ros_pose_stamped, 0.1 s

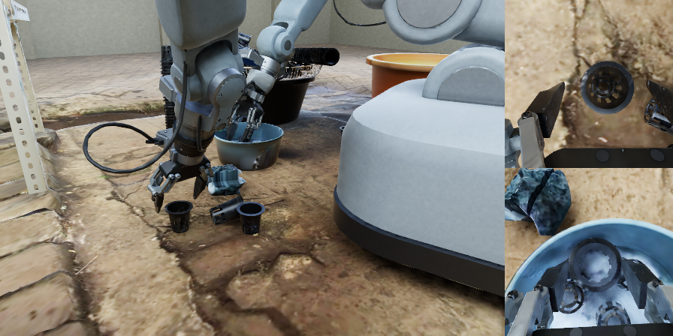R 384 24 72, 13 48 -86, 97 -26 0, 55. L 295 349 59, 41 -11 -91, -25 -97 0, 83. Camera -176 809 402, 50 -78 -39, -84 -54 0
right_pose: {position: {x: 0.3841, y: 0.0244, z: 0.0720}, orientation: {x: -0.766, y: -0.588, z: -0.207, w: 0.157}}
right_gripper: {position: 0.0547}
left_pose: {position: {x: 0.2955, y: 0.3490, z: 0.0586}, orientation: {x: 0.968, y: -0.125, z: 0.214, w: 0.027}}
left_gripper: {position: 0.0834}

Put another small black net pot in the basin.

right_pose: {position: {x: 0.3843, y: 0.0222, z: 0.0667}, orientation: {x: -0.767, y: -0.588, z: -0.206, w: 0.155}}
right_gripper: {position: 0.0439}
left_pose: {position: {x: 0.2946, y: 0.3492, z: 0.0536}, orientation: {x: 0.969, y: -0.125, z: 0.212, w: 0.027}}
left_gripper: {position: 0.0838}
